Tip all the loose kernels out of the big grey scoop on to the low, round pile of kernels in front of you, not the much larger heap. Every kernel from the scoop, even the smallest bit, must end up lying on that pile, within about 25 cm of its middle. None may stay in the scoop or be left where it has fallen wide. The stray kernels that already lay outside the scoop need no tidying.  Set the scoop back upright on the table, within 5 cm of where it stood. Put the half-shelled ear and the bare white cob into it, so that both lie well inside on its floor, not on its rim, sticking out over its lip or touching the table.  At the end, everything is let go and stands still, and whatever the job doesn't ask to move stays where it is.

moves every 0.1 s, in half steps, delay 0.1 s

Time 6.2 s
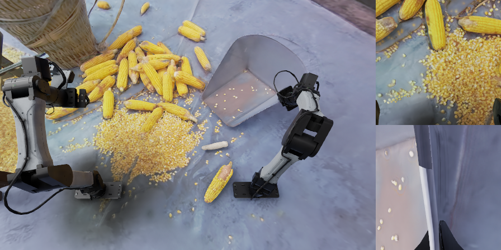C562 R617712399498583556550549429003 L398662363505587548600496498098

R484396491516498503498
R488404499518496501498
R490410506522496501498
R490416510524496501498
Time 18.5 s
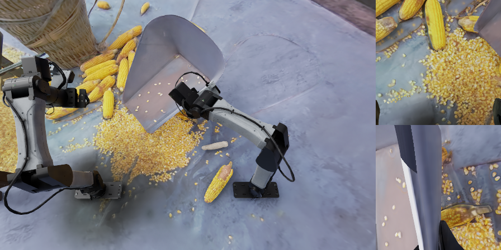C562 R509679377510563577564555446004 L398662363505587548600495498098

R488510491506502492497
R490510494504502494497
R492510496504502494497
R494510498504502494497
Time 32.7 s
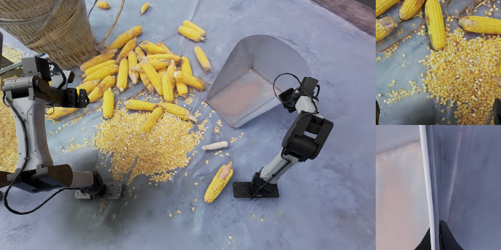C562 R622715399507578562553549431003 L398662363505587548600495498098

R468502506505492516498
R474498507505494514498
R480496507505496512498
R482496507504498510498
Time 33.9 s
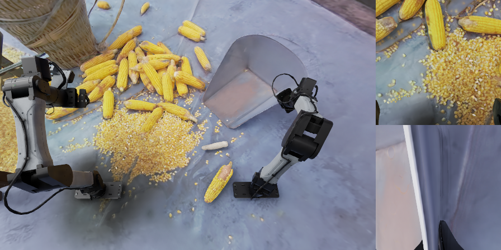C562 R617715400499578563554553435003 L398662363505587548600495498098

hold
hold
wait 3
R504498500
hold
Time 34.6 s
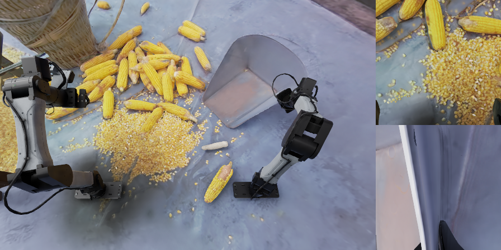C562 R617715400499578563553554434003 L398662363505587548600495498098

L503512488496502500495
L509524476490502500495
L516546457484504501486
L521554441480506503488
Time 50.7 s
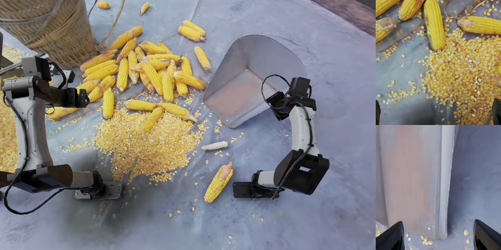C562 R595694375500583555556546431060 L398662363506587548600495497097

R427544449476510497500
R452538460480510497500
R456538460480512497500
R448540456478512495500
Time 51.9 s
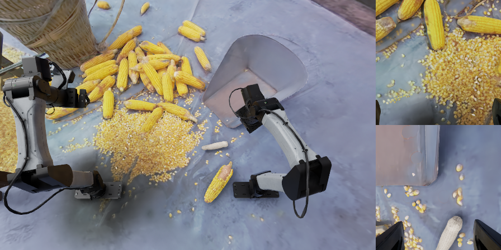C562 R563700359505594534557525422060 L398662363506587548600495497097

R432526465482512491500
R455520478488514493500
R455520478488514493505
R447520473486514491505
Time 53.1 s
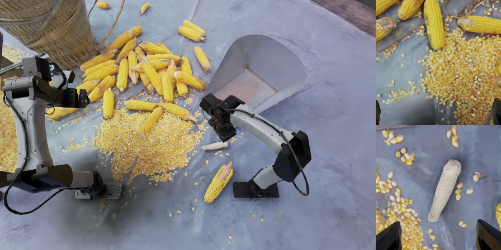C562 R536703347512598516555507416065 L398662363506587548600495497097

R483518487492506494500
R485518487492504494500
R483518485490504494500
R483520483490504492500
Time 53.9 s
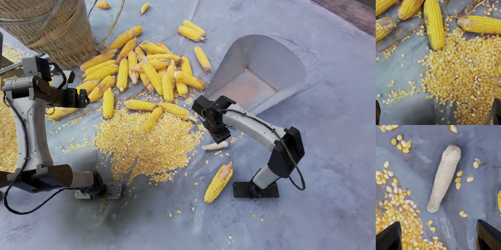C562 R531704345513598513553504415065 L398662363506587548600495497097

R498516490494502494500
R498516490494502494500
R498516490494502494500
R500514492494502494500
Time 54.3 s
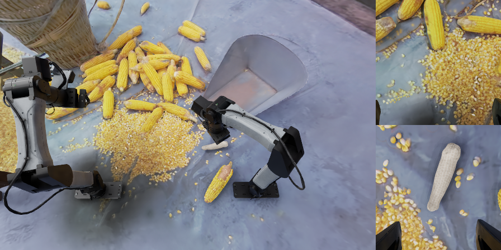C562 R531705344514598512553503415065 L398662363506587548600495497097

R502510496
R502504498
hold
hold
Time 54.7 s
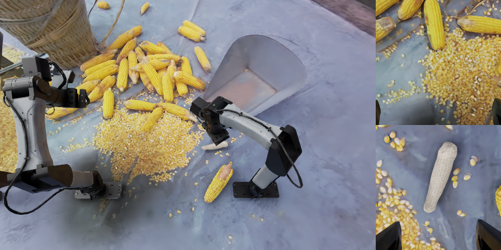C562 R531706344516598510552500415065 L398662363506587548600495497097

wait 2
R502514500
R504524502
R512546499
R520564499498498496500
R528578499496498496500
R532586500496496496500
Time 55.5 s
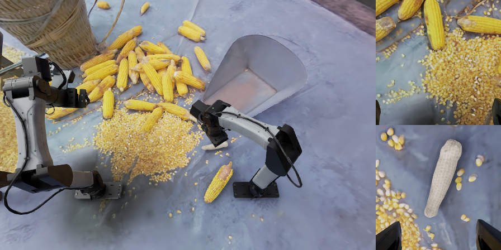C562 R530713344514598511552502415065 L398662363506587548600495497097

R530564499496496494500
R532566498496496494500
R528576505
R530564501496498494500
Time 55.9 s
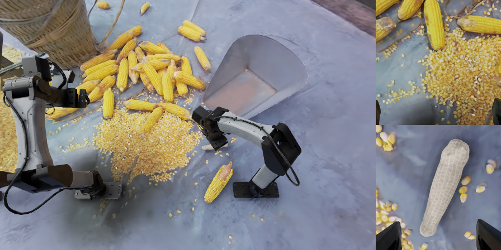C562 R532723345513598512554503416065 L398662363506587548600495497097

R534560496494500492500
R528558503
R528560503
R530554499496498494500
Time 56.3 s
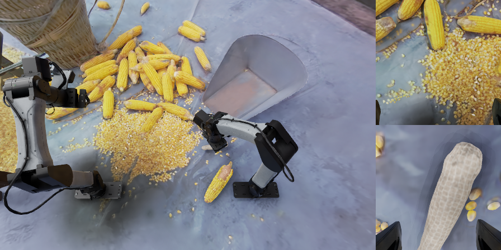C562 R534733346514598511554502416065 L398662363506587548600495497097

R526534497496498494495
R524520497496500496495
R520512497498500496492
R520510497498500496492
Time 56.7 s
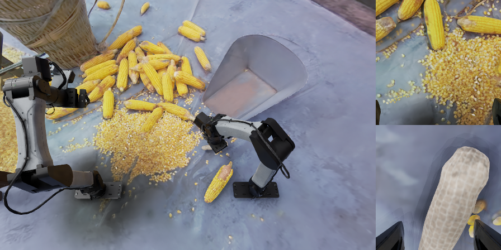C562 R535737346515598510554501416059 L398662363506587548600495497097

R518510497498500496492
R518510497498500496492
R516508497498500498492
R510506500500500498492
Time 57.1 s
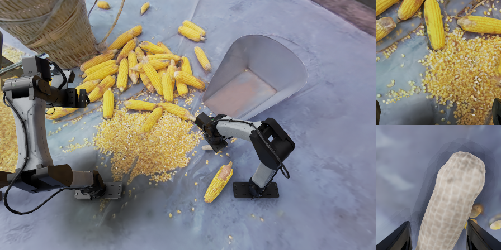C562 R536738345515598509554500416047 L398662363506587548600495497097

R506502500500500498492
R502500502502500500492
R500500502502500500492
R502498500500500500492
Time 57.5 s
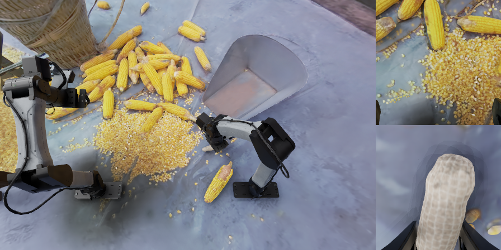C562 R537738345516598509554499416034 L398662363506587548600495497097

R502498500500500500492
R500498502500500500492
R500498500500500500495
R500498500500500500495
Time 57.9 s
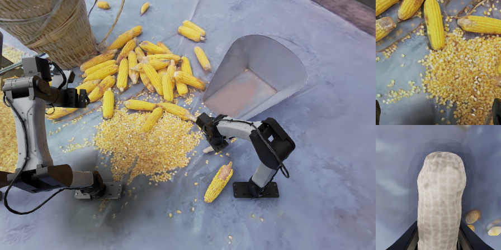C562 R537738345516598509554499416031 L398662363506587548600495497097

R500480502502500500506
R500462502
R501426512
R493394528508498506500
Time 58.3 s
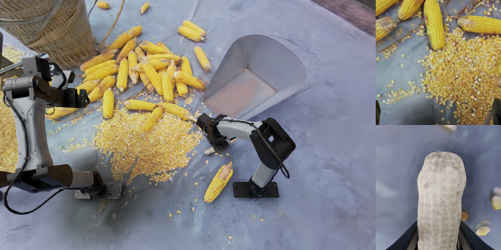C562 R540736342520598505554493416031 L398662363506587548600495497097

R499380554512494509500
R509384566512492509500
R515408559510490508500
R510426550508488506500
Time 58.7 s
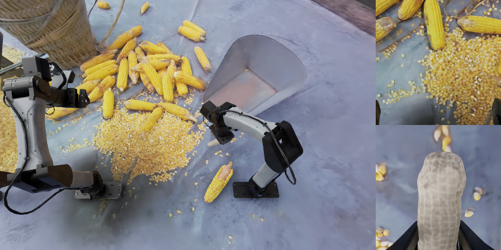C562 R541721349518598506554496416031 L398662363506587548600495497097

R504450532508490504500
R495466522508492506500
R493478514506496504500
R493478512506498504500
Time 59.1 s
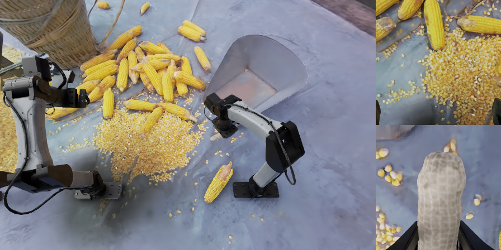C562 R543716352517598507558496418031 L398662363506587548600495497097

R493478512508498504500
R493478512508498504500
R494482510506500504500
R496486508506500504500
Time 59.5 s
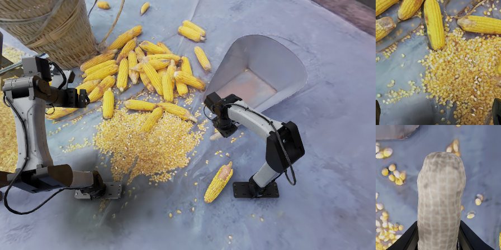C562 R543715353516598509558498419031 L398662363506587548600495497097

R498492504
hold
hold
hold
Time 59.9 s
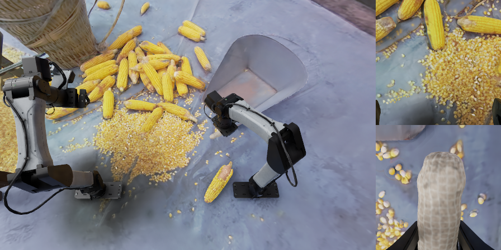C562 R542713354515598511558500419031 L398662363506587548600495497097

hold
R509502512
R515502523500498500500
R530504545
R535508560498494498500
R540516572496490498500
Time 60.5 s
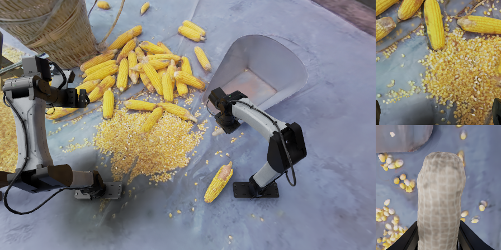C562 R547712360514598512557502418031 L398662363506587548600495497097

R542522572494488496500
R539522568494486498500
R539520568494486498500
R539520570494486498500
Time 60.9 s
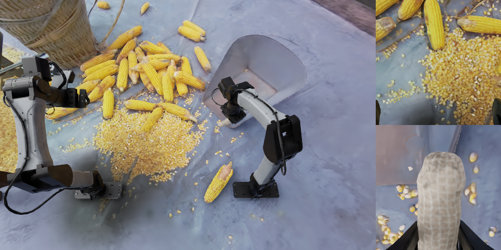C562 R554713370514598512559501419031 L398662363506587548600495497097

R538522572494486500500
R527524553494488500500
R525524553494488500500
R527524559494488502500
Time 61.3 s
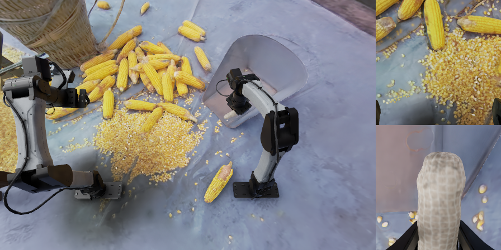C562 R561713381515598512561501421031 L398662363506587548600495497097

R535528570494488502500
R528530549492490502500
R526536545492490502500
R528540549492490504500
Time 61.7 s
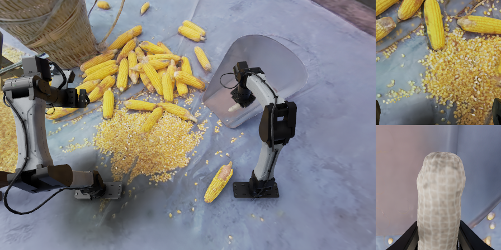C562 R568714392515598514564501423031 L398662363506587548600495497097

R535546556492492504500
R541558554492494504500
R538566550492492504500
R534564544492492506500
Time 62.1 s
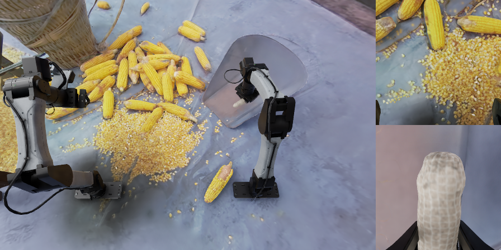C562 R576718401516598514565500424031 L398662363506587548600495497097

R534568544492494506500
R534570546494494506500
R526566539494496506500
R521568529494496506500
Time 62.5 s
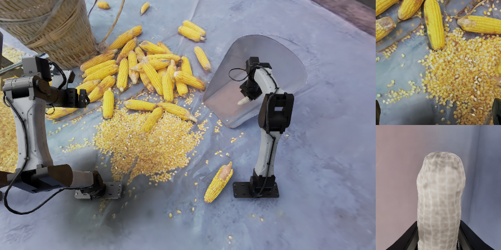C562 R585726410516598513566499425031 L398662363506587548600495497097

R517570527494496506500
R507568520496496508500
R498566508494496508500
R490556498494496508500
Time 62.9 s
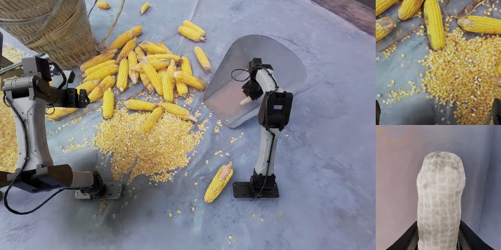C562 R588732414516598514566500425031 L398662363506587548600495497097

R488554491492496506500
R487554485488498507521
R487552481486498507521
R487550483488498507512
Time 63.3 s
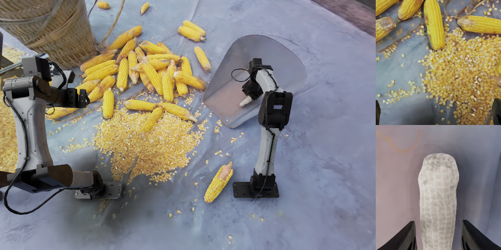C562 R589733416515597516567502425046 L398662363506587548600495497097

R487550483488498507500
R487550481488498507500
R487548481488498507500
R485526483488498507500
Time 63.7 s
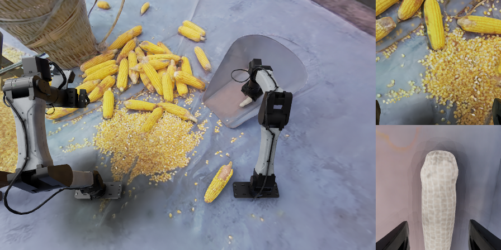C562 R588734415515598515567501426052 L398662363506587548600495497097

R487496487492500504500
R486446491
R486408503
R476380501512500501509
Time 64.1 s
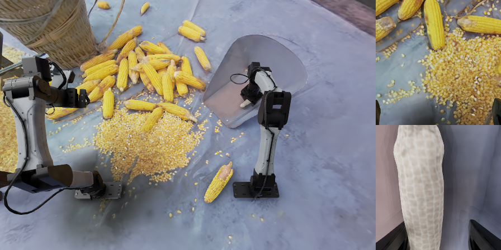C562 R588736410513599505567495426052 L398662363506587548600495497097

R466364494516502501509
R445354471516502501522
R426346464520500501518
R424358456520502501522
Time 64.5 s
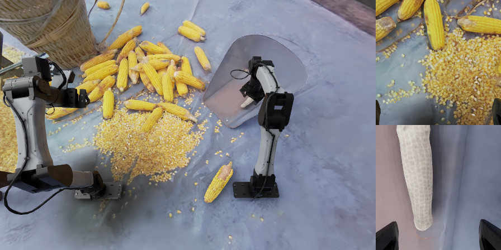C562 R584722405513599504567494426074 L398662363506587548600495497097

R429380445516502501514
R448414452510504500512
R460434462506506500506
R477454477506506500500
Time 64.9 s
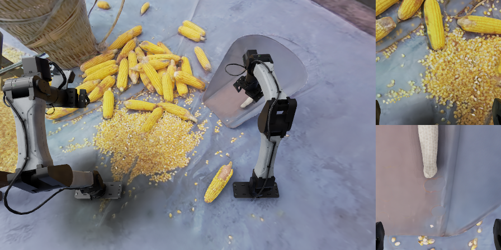C562 R573706397512599508568498427097 L398662363506587548600495497097

R485462489508504500500
R492464494510502500500
R492464494510502500500
R492464494510502500500
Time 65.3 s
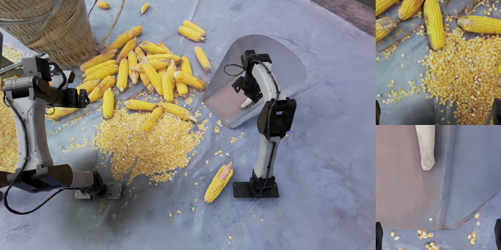C562 R572705396512599507567497426097 L398662363506587548600495497097

R492464494510502500500
R494470496508500500500
R496484496
hold
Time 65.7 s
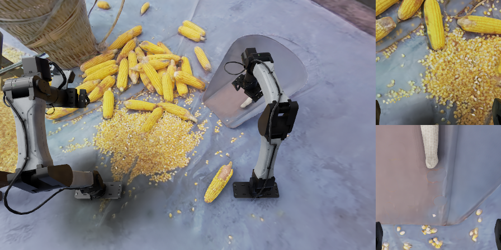C562 R571701395512599511567501426097 L398662363506587548600495497097

hold
hold
R502504500
R502504500
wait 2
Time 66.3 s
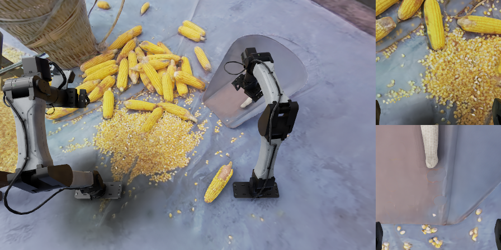C562 R571701395512599511567500426097 L398662363506587548600495497097

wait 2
R500502500
R496500496498496500500
R490500492498488500500
R483498487496480500500
R475494481496470502500
R471484477498462502500
R464480470498454504500
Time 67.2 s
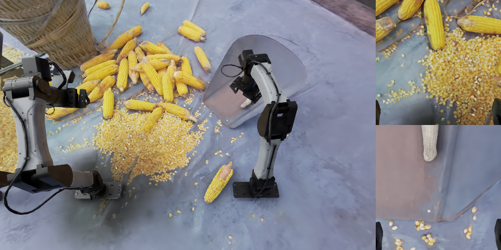C562 R569702392512599508575496433097 L398662363506587548600495497097

R458478466496446506500
R452482462496440508500
R448484456494434510500
R445486449493428512500
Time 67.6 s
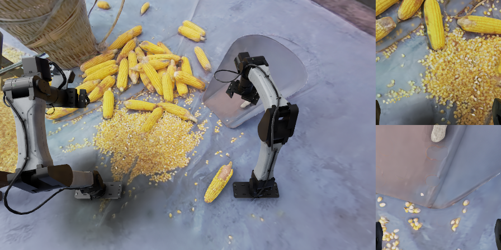C562 R564700386510599508588495452097 L398662363506587548600495497097

R443484447495422512500
R443486443493418512500
R443486439495414514500
R443488435495410514500
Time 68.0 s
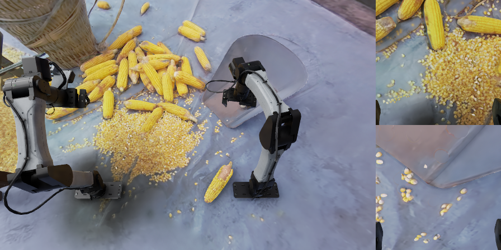C562 R558698375504600505600496493097 L398662363506587548600495497097

R444490429493408516500
R444490427495404518500
R448492422495402518500
R450494420495400520500
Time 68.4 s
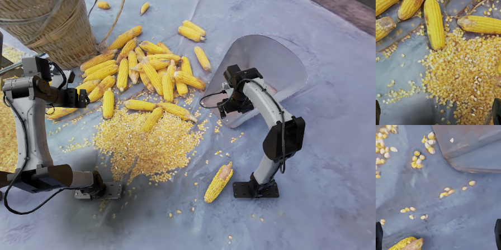C562 R553698365499600501595501532097 L398662363506587548600495497097

R452496418495400520500
R456498416495400522500
R458500416495398522500
R462500416497400524500
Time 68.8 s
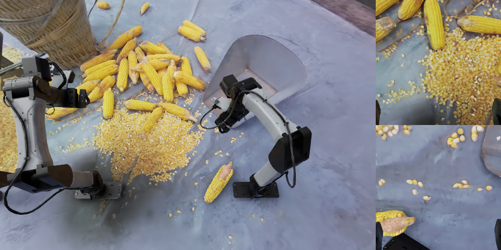C562 R548698351492600495563509577097 L398662363506587548600495497097

R466502414497400524500
R470504413497402526500
R472506417497404526500
R474508419497406526500
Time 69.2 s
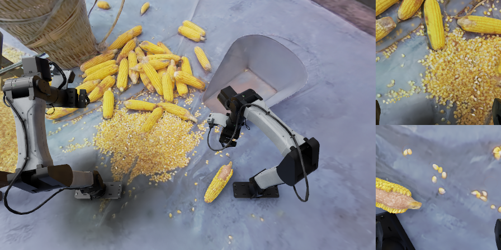C562 R546699340489599490525513596097 L398662363506587548600495497097

R476508421497410528500
R480508425495414528500
R483508429495418528500
R485508433495420528500
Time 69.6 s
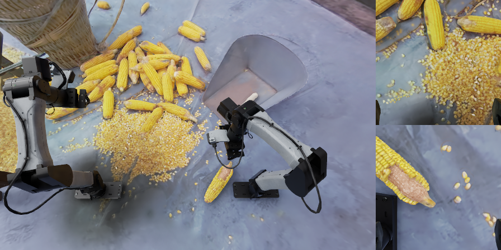C562 R545701328486597482476514596097 L398662363506587548600495497097

R487508435497426528500
R487508439497430526500
R487506443495436526500
R488506451495444524500
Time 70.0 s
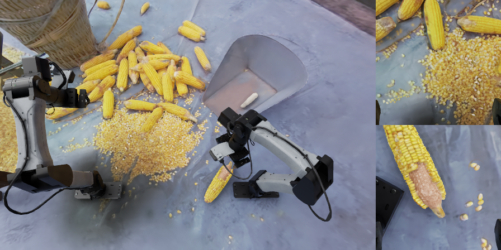C562 R545703320485596478447511584097 L398662363506587548600495497097

R490506454495450522500
R490504460495458520500
R488502467493464518500
R489500473493472516500
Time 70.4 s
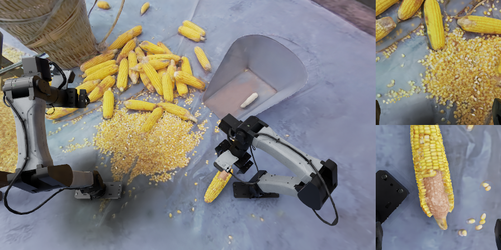C562 R546705315484595474428507569097 L398662363506587548600495497097

R487500479493480514500
R487498485493488512500
R485496487492492510500
R485496489492496510500
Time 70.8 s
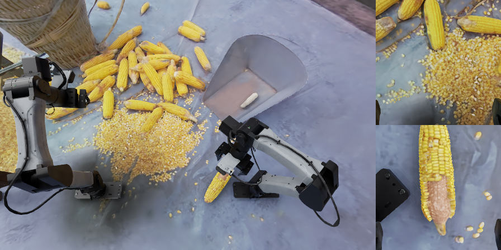C562 R546706313484595473422505562097 L398662363506587548600495497097

R485496489492496508500
R487496489492496508500
R490496492494498506500
R492498494496498504500
